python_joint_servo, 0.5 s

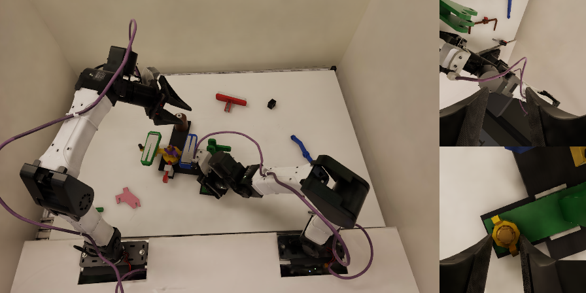R joints 55 92 41 4 -3 -3, 209 1 37, 35 58 -73, 85 -52 -1, 32. L joints -17 97 104 -65 45 -54, 306 67 322, 15 -79 -60, 32 -53 78, 46. Camera -169 -24 945, 51 -1 -86, -4 -100 -1
right.servo_j([0.955, 1.611, 0.720, 0.070, -0.046, -0.045])
right.gripper.move(0.032)
left.servo_j([-0.298, 1.691, 1.814, -1.133, 0.788, -0.941])
left.gripper.move(0.046)

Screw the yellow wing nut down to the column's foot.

right.servo_j([1.039, 1.631, 0.735, 0.040, 0.181, 0.210])
right.gripper.move(0.016)
